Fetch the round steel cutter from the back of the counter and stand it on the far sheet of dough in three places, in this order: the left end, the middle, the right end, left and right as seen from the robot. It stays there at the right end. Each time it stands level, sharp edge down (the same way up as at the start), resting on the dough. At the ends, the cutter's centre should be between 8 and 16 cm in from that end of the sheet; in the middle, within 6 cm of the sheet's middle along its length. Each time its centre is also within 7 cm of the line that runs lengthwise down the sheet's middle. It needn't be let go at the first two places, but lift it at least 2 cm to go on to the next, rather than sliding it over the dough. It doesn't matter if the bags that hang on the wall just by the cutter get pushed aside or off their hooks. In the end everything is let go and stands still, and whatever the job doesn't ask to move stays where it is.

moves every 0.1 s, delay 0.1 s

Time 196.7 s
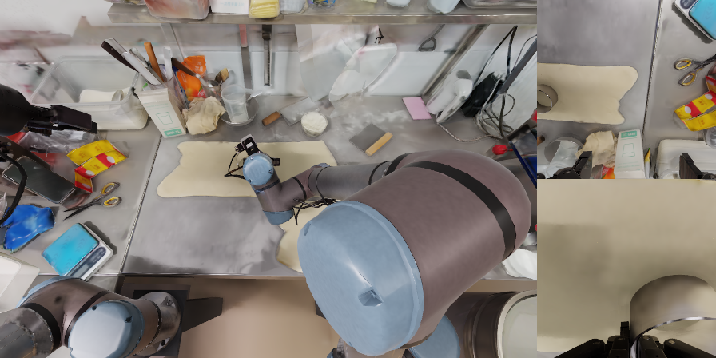C563 R493681365500580560400500500007 L400590325499589545400500497087

R500503500
R500503500
hold
hold
R502491500
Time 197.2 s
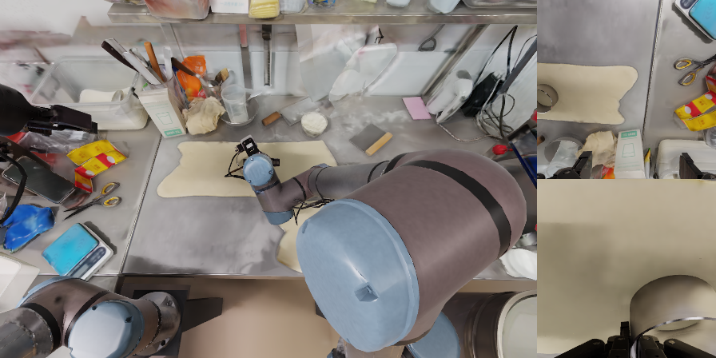C563 R493682365500580560400500500007 L400590325499589545400500497087

R505482500
R521470500
R535460500
R559460499
R578463499
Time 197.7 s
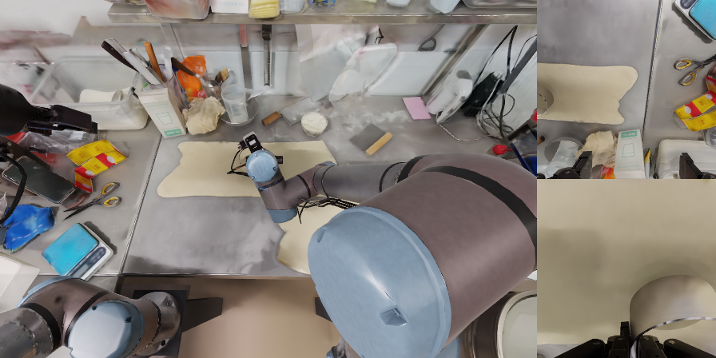C563 R497676365501580560400501500007 L400590325499589545400500497087

R593473498
R602481498
R606494497
R608504497
R596516497
